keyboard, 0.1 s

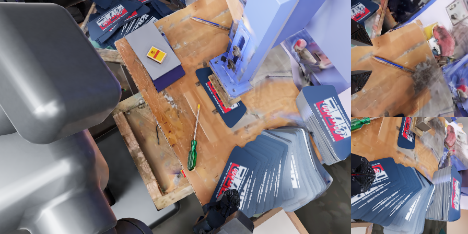R 148 833 -1, 45 69 57, 72 11 -69, 0. L 17 823 574, 52 85 9, 0 10 -100, 42. Camera 957, 0 97 24, 100 0 0

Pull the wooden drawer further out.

R> a11 f8 w3 j1 L> d9 f7 e2 j2 x1
